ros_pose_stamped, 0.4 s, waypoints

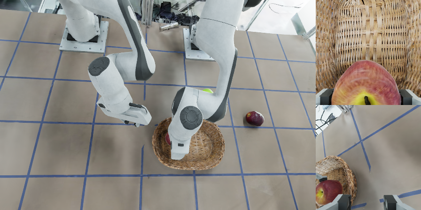R 599 -53 170, 33 33 -89, -32 -84 -43, 38. L 638 135 96, -1 2 -100, 100 -5 -1, 70. Camera 809 -25 847, -40 11 -91, 0 99 12
right_pose: {position: {x: 0.5989, y: -0.0532, z: 0.1703}, orientation: {x: -0.951, y: 0.196, z: -0.132, w: 0.200}}
right_gripper: {position: 0.0383}
left_pose: {position: {x: 0.6377, y: 0.1354, z: 0.0961}, orientation: {x: -0.724, y: -0.690, z: -0.002, w: 0.011}}
left_gripper: {position: 0.0697}

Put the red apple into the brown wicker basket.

right_pose: {position: {x: 0.5983, y: -0.0532, z: 0.1698}, orientation: {x: -0.949, y: 0.200, z: -0.133, w: 0.203}}
right_gripper: {position: 0.0404}
left_pose: {position: {x: 0.6468, y: 0.1270, z: 0.0787}, orientation: {x: -0.720, y: -0.694, z: 0.004, w: 0.001}}
left_gripper: {position: 0.0651}
